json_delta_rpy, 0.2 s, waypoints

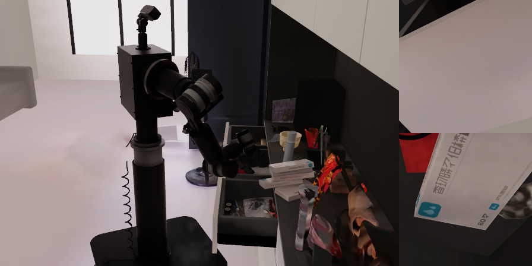R 532 -75 -83, 52 -44 -74, -76 -63 -16, 101, tips -109 -47 142, -149 -160 136, -124 -181 134, -98 -199 127. L 484 415 -83, 91 29 -30, 29 -96 -4, 114, tips -112 41 144, -161 174 130, -135 196 130, -109 215 121. Base. Camera -479 -1762 821, 36 87 -34, 92 -38 0

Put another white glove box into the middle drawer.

{"right": {"position": {"x": -11.1, "y": -1.9, "z": 39.7}, "rotation": {"roll": -0.1, "pitch": 0.5, "yaw": -0.5}, "grip": 0.92, "thumb": {"thumb_x": -0.3, "thumb_y": 1.5, "thumb_z": 0.6}, "index": {"index_x": -4.1, "index_y": -4.6, "index_z": -1.9}, "middle": {"middle_x": -3.5, "middle_y": -4.3, "middle_z": -1.3}, "ring": {"ring_x": -3.5, "ring_y": -4.5, "ring_z": -1.5}}, "left": {"position": {"x": -0.1, "y": 0.0, "z": 0.0}, "rotation": {"roll": 0.0, "pitch": 0.1, "yaw": 0.0}, "thumb": {"thumb_x": 0.0, "thumb_y": 0.2, "thumb_z": -0.1}, "index": {"index_x": 0.2, "index_y": -0.2, "index_z": 0.1}, "middle": {"middle_x": 0.2, "middle_y": -0.3, "middle_z": 0.1}, "ring": {"ring_x": 0.5, "ring_y": -0.6, "ring_z": 0.3}}}
